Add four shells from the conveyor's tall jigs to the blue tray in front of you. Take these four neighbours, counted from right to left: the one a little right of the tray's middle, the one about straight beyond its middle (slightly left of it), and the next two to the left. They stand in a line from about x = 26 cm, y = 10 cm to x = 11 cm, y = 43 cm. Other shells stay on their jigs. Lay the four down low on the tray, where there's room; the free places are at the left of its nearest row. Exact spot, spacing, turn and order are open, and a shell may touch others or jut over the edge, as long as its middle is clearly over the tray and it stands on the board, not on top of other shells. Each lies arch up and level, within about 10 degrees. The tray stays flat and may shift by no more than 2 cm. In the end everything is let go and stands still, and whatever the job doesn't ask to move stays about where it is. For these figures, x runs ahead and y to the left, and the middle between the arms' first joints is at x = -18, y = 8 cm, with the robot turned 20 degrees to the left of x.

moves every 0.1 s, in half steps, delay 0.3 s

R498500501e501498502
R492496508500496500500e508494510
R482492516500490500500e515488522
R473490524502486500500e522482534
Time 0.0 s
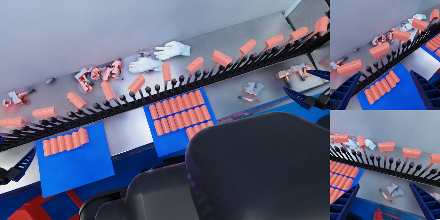C576 R612630303455559568583498556102e633595193 L385632253524558578596501471102e420606160

R464488530502482500500e526478544
R456486534500478500500e532472555
R447484540500476498500e533468568
R437482544502474499500e530462578
R427482546500470500500e528458587
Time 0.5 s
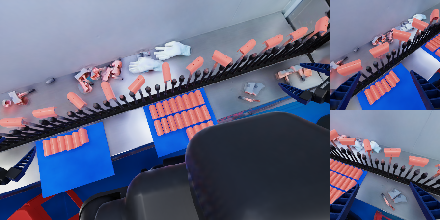C576 R604628309446558561574498567102e638590202 L385632253524558578596501471102e420606160

R421486544498470500500e523456598
R413488544500468498500e514454602
R403490542500468498500e504450608
R398494538499468498500e494450616
R393498533497468497500e483450619
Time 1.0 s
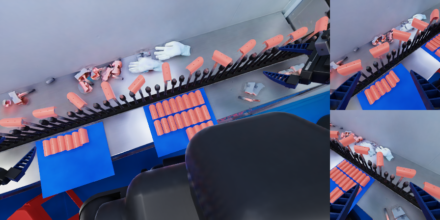C576 R585623320433558546555497584102e643580223 L385632253524558578596501471102e420606160

R387502530497468495500e470452618
R385508525497470495500e458454617
R382512518498470493500e447458613
R382520510496472493500e436464606
R382522503498472493500e428464599
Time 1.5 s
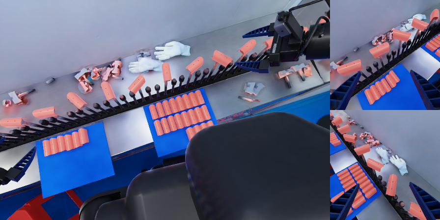C576 R557622328424560525529498596102e638568251 L385632253524558578596501471102e420606160

R389526499498474491500e420468587
R390528493498476491500e417474578
R396532486500478492500e415480569
R403534482500480492500e418484558
R412534480500482494500e418488550
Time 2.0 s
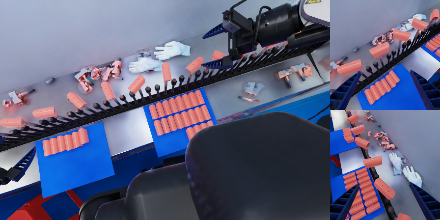C576 R528628328424565505506500600102e621560275 L385632253524558578596501471102e420606160

R420532480501484494500e422490540
R435532482502486492500e430494532
R443528480501486494500e440498526
R454524484501490496500e450500518
R470518488501494496500e464500512
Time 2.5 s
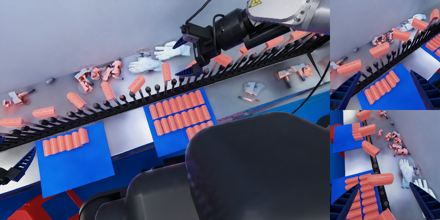C576 R508635324427568494492500600102e604557287 L385632253524558578596501471102e420606160

R483510494e480500507
R492502500e491500504
hold
hold
hold
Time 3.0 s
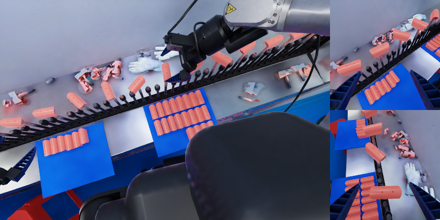C576 R499640320430571490486500599102e594557291 L385632253524558578596501471102e420606160

hold
R502520500e499510506
R506554501e498530516
R509566496e500536518
R506542493e500522510
R501512496
hold
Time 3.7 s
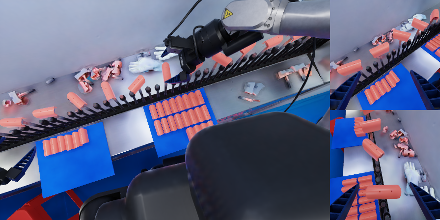C576 R500647321430571491486499599102e594559292 L385632253524558578596501471102e420606160

hold
hold
R500500498500498500465
R500500498500500500465
R500500500498500500477
R500500498498500500492
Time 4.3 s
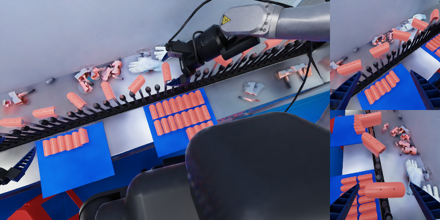C576 R500649321430571490486500599091e594561293 L385632253524558578596501471102e420606160

R500502500500500500493
R500502500500500500493
hold
hold
hold
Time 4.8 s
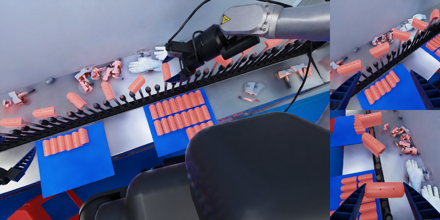C576 R500649321430571490486500599074e594560292 L385632253524558578596501471102e420606160

hold
R500468500
R500434500
R510420469502496500490
R521430433504492501490
R526438412502490500504
R526436414502490500500
R526436414502490500500
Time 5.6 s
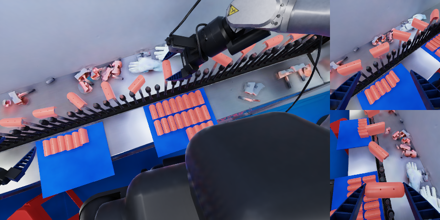C576 R503637313431571487483501599074e598554287 L385632253524558578596501471102e420606160

R526436412501490502500
R515460448501494502500
R504484484
hold
hold
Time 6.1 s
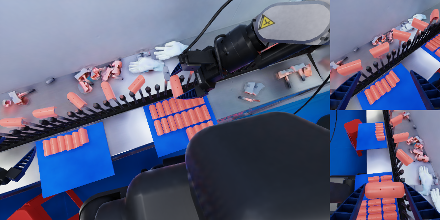C576 R508624295431571483476501597074e608546276 L385632253524558578596501471102e420606160

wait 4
R500506500e500502502
R500524500e498508510
R502550499e495516519
R503576495498496501500e493526529
R507596487e491538537
R511612480e492548541
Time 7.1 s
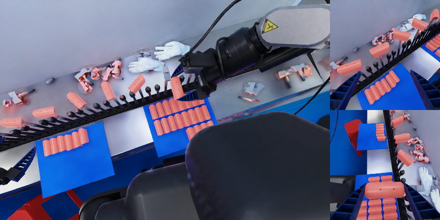C576 R509627294431570484476499597074e609548277 L385632253524558578596501471102e420606160

R515622467496496499490e494556542
R518628451e496566542
R523630440496498501504e501574537
R527624426496496501500e504580532
R531618417e506584526
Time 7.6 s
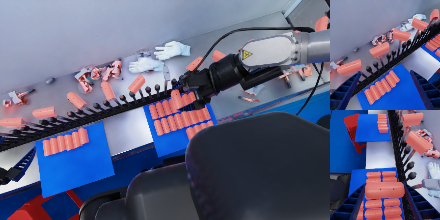C576 R511654290431570482473498596074e608560285 L385632253524558578596501471102e420606160

R531606409497498497490e508584518
R530590404e510580511
R527574408494498499504e511576505
R526562414495498497500e513570499
R520546429e512558495
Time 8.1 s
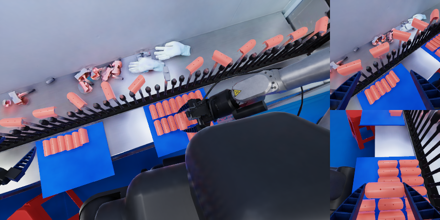C576 R517680274431570481471497596074e609577291 L385632253524558578596501471102e420606160

R512530443496498499490e510544494
R507516465e505526497
R502506484498500500504e500510498
R500502494
R499500496
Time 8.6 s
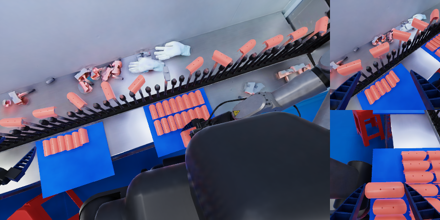C576 R523692257433571479470500595074e612591291 L385632253524558578596501471102e420606160

R499500496500500500490
hold
R501500496500500500504
R500500498
R500500500500500500490
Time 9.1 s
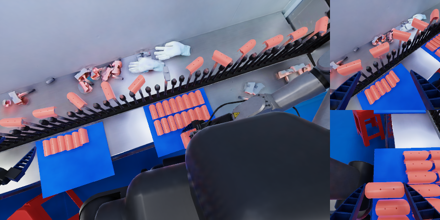C576 R523692256433571479470500595074e612592291 L385632253524558578596501471102e420606160

hold
R500500500500500500504
R500520502e500518498
R501556502500498500490e499552496
R502566500e500560492
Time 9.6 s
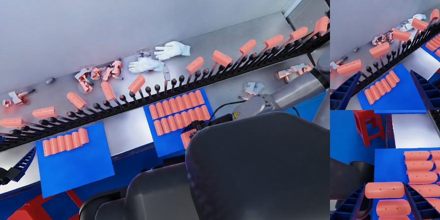C576 R523692256433571479470500595074e612593291 L385632253524558578596501471102e420606160

R502538499498500500504e500534494
R500510498
R498500501500500500490
hold
R500500502500502500504
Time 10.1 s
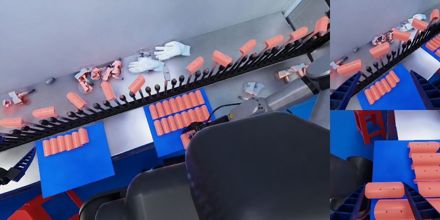C576 R523702256433571478469501595074e612601290 L385632253524558578596501471102e420606160

hold
R500500502500500500490
hold
R500500500500500500504
hold
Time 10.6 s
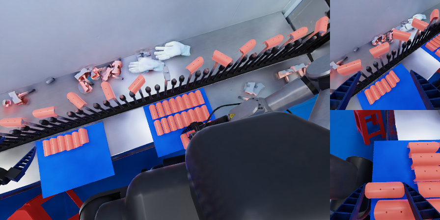C576 R523702256433571478469501595074e612601290 L385632253524558578596501471102e420606160

R500500498500500500490
R500500498500500500528
R500500500500500500529
R500500500500500500521
hold
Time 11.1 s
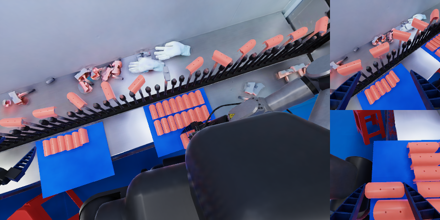C576 R523702256433571478469500595081e612601290 L385632253524558578596501471102e420606160

hold
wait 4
R500472500
R500444500
R514432536502514500500
R530436571502530499500
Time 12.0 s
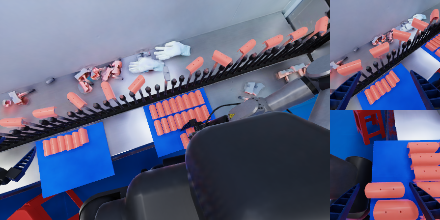C576 R523700256433571478470501595101e613598289 L385632253524558578596501471102e420606160

R536438587503536497500
R533434584500536498500
R526432585500536498500
R524432586502536499500
R519428587504534499500
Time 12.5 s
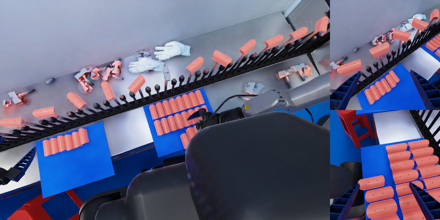C576 R529684271431572494493501600101e621582283 L385632253524558578596501471102e420606160

R517428589502536499500
R511424589503534497500
R506422590503534497500
R500420591505534497500
R497422588505534497500
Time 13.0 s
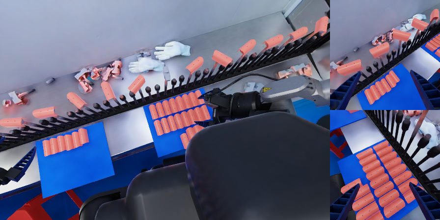C576 R535668292435574515526503597101e625564274 L385632253524558578596501471102e420606160

R489420586505532497500
R486420587505532497500
R483420586503534497500
R479420583503534497500
R469418581503532497500
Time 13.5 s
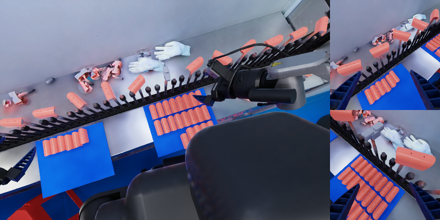C576 R534649312445576535555502583101e614546269 L385632253524558578596501471102e420606160

R466420580503532497500
R479448550505518497500
R497478522505504497500
R503498505
R499496504
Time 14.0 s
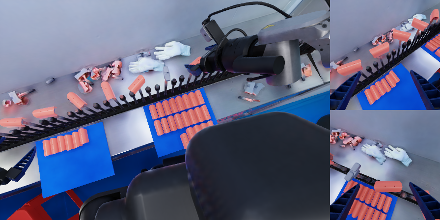C576 R528632330458577548576500565101e591529263 L385632253524558578596501471102e420606160

R500496502
Re508502502
hold
hold
hold
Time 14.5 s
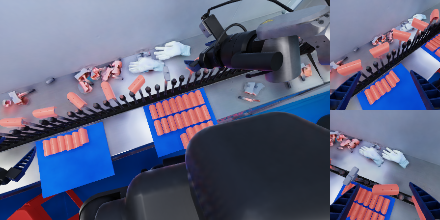C576 R528632330458577548576500565101e587527261 L385632253524558578596501471102e420606160

hold
hold
hold
hold
R500508498e516510512
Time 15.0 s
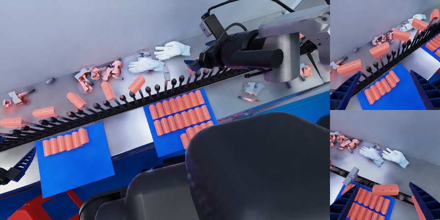C576 R528632330458577548576501565101e588528262 L385632253524558578596501471102e420606160

R502530492497498497500e524520529
R500556482493496494500e527534548
R503568480493496494500e531546557
R500566484494496499500e539556559
R500558494497500503500e544560554
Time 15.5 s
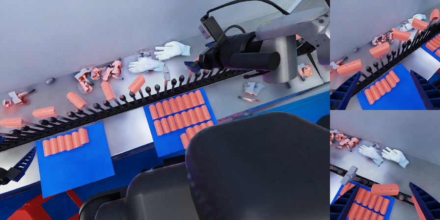C576 R529637330460578547575499566101e592532267 L385632253524558578596501471102e420606160

R501542502500504506500e543558544
R502528507502504507500e536548530
R501516504e522530518
R500508500e508514508
hold
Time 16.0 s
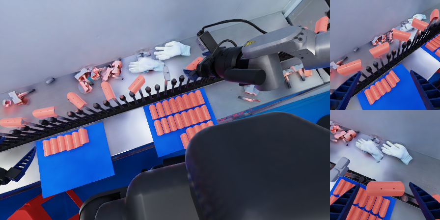C576 R529648330458577548575500566101e600543278 L385632253524558578596501471102e420606160

hold
hold
hold
R500500500502500500466
R500500500502500500466
R499502496500500500477
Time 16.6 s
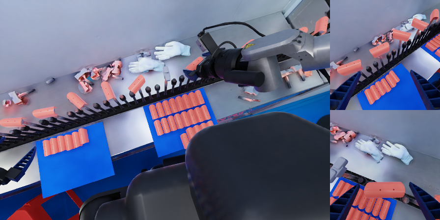C576 R529649330458577548575501566101e603546279 L385632253524558578596501471102e420606160

R499502496500500500493
R500502498500500500493
R500500498500500500493
hold
hold
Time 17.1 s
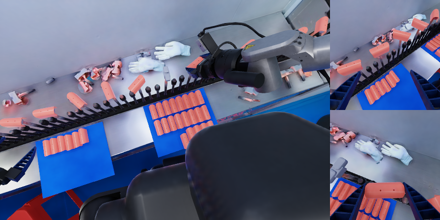C576 R529649330458577549576500565075e603546278 L385632253524558578596501471102e420606160

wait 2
R500468500
R500434500
R508424469502484500490
R520428437504468501490
R528434420504464501490
R533430426506464500504
R539434427505464497500
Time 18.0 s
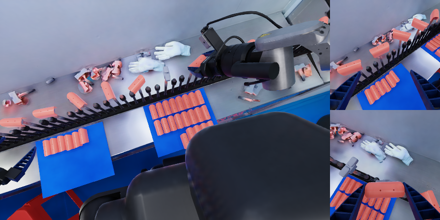C576 R530638322452577541567502574074e599534265 L385632253524558578596501471102e420606160

R539438425503466497490
R523460458502482499490e511492439
R510484492504496499504e522502477
R497494503
hold
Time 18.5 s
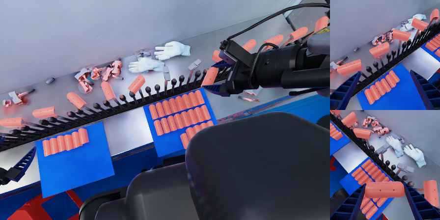C576 R537625304442577527543501590074e586521240 L385632253524558578596501471102e420606160

hold
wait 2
R501496504501502502500e504500501
R507494512503502503500e516504500
R515490522507504506500e535508500
R520486534510506509500e551514500
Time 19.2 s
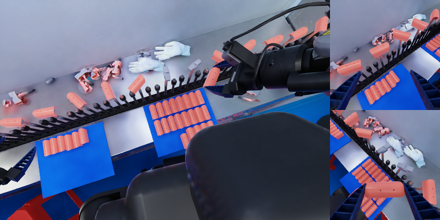C576 R537623303442576528543500590074e590521238 L385632253524558578596501471102e420606160

R529486540514508512500e565520502
R534490544515510514500e578528503
R539498543513512514500e589540506
R540510539511512515500e594552511
R536524536509510515500e597564518
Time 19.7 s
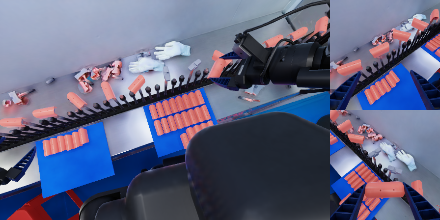C576 R543620312438569538547494588074e603526239 L385632253524558578596501471102e420606160

R530544528505510512500e595578526
R518562517503506511500e591590533
R502580500498502510500e581602541
R484598484492496506500e568610550
R461608468491490504500e551616558
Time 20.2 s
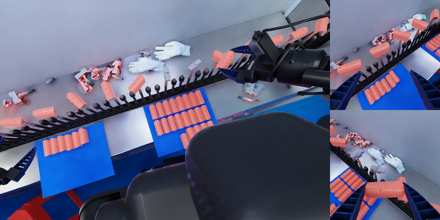C576 R552627320436560548555491583074e623540243 L385632253524558578596501471102e420606160

R444614451487484501500e535618565
R427616430486476499500e518618568
R417614411485470494500e501618570
R411606395487464493500e484612572
R408594382490460491500e470604571
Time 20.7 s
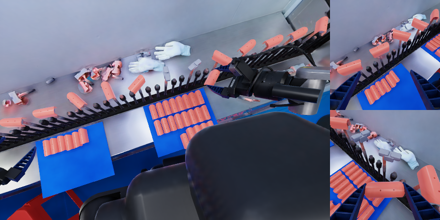C576 R543656311431562537546498589074e636570258 L385632253524558578596501471102e420606160

R416586374492456490500e458596568
R424572368496452491500e450586562
R439562371498452491500e445574554
R452554377498454491500e442562549
R466544390500458490500e442552541
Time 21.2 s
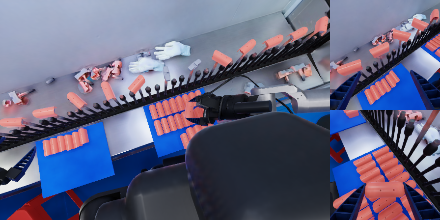C576 R522680282430571507511501599074e630595274 L385632253524558578596501471102e420606160

R476536405502462492500e448542534
R484526424501470494500e457530524
R493520445503478495500e469520517
R498510468502486499500e481512510
R498502483500494500500e493504504
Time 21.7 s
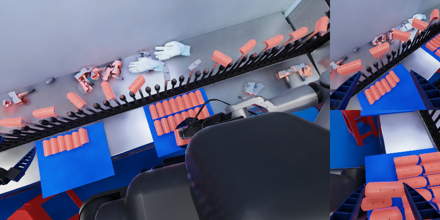C576 R514690258436575485479501598074e619607283 L385632253524558578596501471102e420606160

R499500496
hold
hold
hold
hold
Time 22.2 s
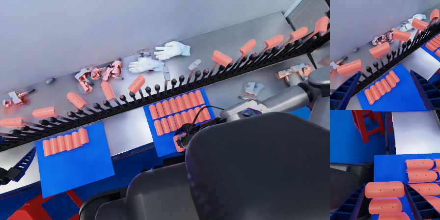C576 R514692253439577481471500596074e614610285 L385632253524558578596501471102e420606160

R500520500e496510499
R500560500e488528497
R504574499498498500500e485536494
R506544493e493522496
R502512499
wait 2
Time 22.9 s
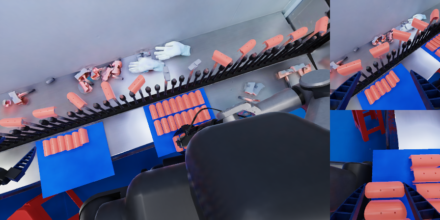C576 R514702253439577480470500595074e613614285 L385632253524558578596501471102e420606160

hold
R500502500500500500529
R500502500500500500529
R500500500500500500520
hold
hold
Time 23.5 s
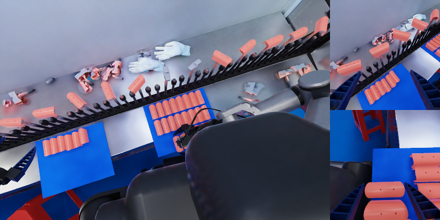C576 R514702253439576480470500595098e613614285 L385632253524558578596501471102e420606160

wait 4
R500472500
R500444500
R478422530501514502500
R459412558501528504500
R448406569502532507500
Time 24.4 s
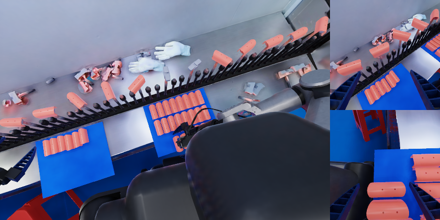C576 R514697252439576479470502595101e613612285 L385632253524558578596501471102e420606160

R448408569504532507500
R448410569502532509500
R446410567502532509500
R445412573504532507500
R441410570504530509500
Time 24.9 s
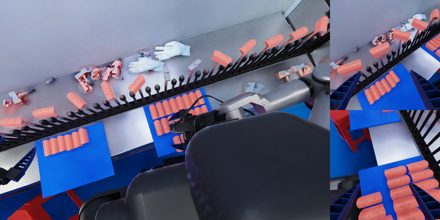C576 R503676268433574497498502600101e611607289 L385632253524558578596501471102e420606160

R441412572504530509500
R442416576504532507500
R439416578504532507500
R439416578504532507500
R439420580507532506500
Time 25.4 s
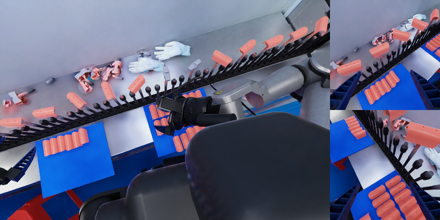C576 R491657284431571517525501597101e601603294 L385632253524558578596501471102e420606160

R437422579507532506500
R437426579505534505500
R436428581504534507500
R461454548503518505500
R485482517502506500500
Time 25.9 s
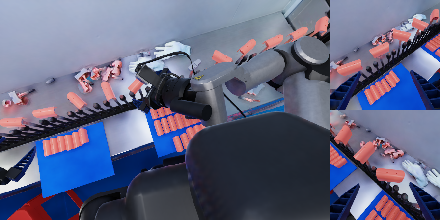C576 R475637305437566541555500584101e582597300 L385632253524558578596501471102e420606160

hold
hold
hold
hold
R501522504e504516499
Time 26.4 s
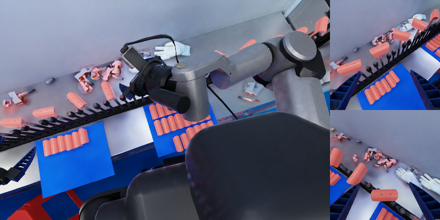C576 R470632311440565547561500579101e573595301 L385632253524558578596501471102e420606160

R502572509e512550495
R506618501e519578488
R510610492497498497500e519570488
R507558489e512536493
R501516496
R499500498
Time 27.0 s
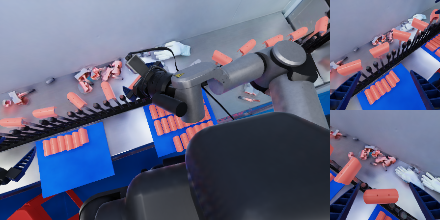C576 R471648312440564547562500579101e575602300 L385632253524558578596501471102e420606160

hold
hold
R500500498500500502466
R500500498500500502466
R500500500500500500477
R500500502500500500492
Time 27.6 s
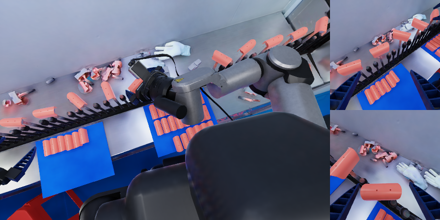C576 R471650312440564547561500579090e575606299 L385632253524558578596501471102e420606160

R500500502500500500492
R500500502500500500492
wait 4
R500466500
R500434500
R516420469501484502490
R533430434501468502490
